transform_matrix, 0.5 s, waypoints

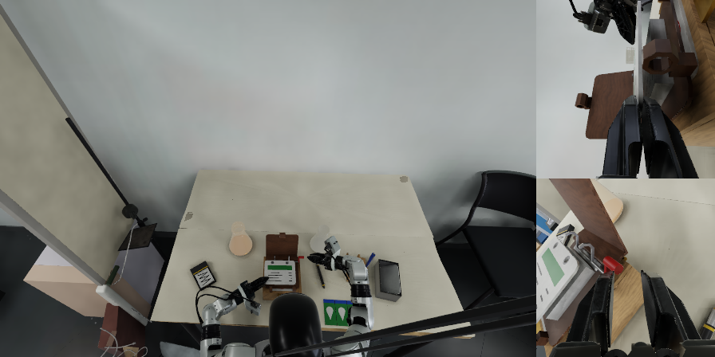R 361 -108 111, 43 81 -40, 60 -59 -55, 20. L 273 70 111, 52 -86 0, 0 0 -100, 3. Camera -116 59 1077, 68 0 -73, -1 -100 -1
right matrix: 0.680 0.598 0.425 0.361 0.008 -0.586 0.810 -0.108 0.733 -0.548 -0.403 0.111; gripper: 0.020
left matrix: -0.857 0.002 0.515 0.273 -0.515 0.004 -0.857 0.070 -0.004 -1.000 -0.003 0.111; gripper: 0.003

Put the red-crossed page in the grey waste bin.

right matrix: 0.681 0.597 0.424 0.361 0.008 -0.585 0.811 -0.108 0.733 -0.548 -0.403 0.111
left matrix: -0.858 0.003 0.514 0.273 -0.514 0.004 -0.858 0.070 -0.005 -1.000 -0.002 0.103; gripper: 0.000
